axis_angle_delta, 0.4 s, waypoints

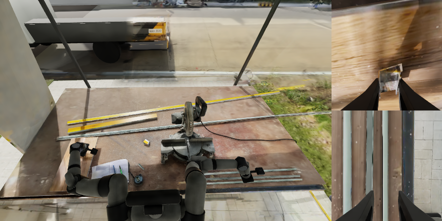R 194 -619 111, -1 -48 -88, -100 2 0, 25. L 447 601 112, 4 34 -94, -99 13 1, 21. Camera -119 -39 1187, 68 -3 -73, -6 -100 -1

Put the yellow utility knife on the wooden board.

right position: 0.0 0.0 0.0; gripper: 2.6
left position: 0.3 0.0 -0.6; rotation: 0.13 -0.94 -0.32 0.5; gripper: 1.5
